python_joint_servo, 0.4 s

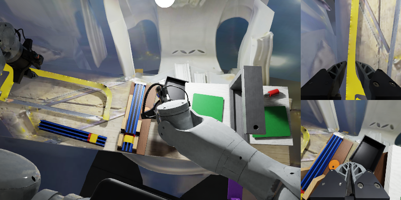R joints -55 -75 2 -80 78 30 -42, 346 82 52, 37 26 -89, 58 -82 0, 0. L joints 70 -42 -68 -38 33 -20 -60, 317 528 32, 4 -11 -99, -98 -19 -2, 24. Camera 88 22 992, 27 10 -96, 35 -94 0
right.servo_j([-0.951, -1.313, 0.039, -1.388, 1.362, 0.530, -0.737])
right.gripper.move(0.000)
left.servo_j([1.229, -0.736, -1.185, -0.664, 0.568, -0.341, -1.055])
left.gripper.move(0.024)

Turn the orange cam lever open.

right.servo_j([-0.964, -1.296, 0.032, -1.415, 1.362, 0.529, -0.749])
left.servo_j([1.211, -0.749, -1.176, -0.626, 0.580, -0.358, -1.045])
left.gripper.move(0.000)
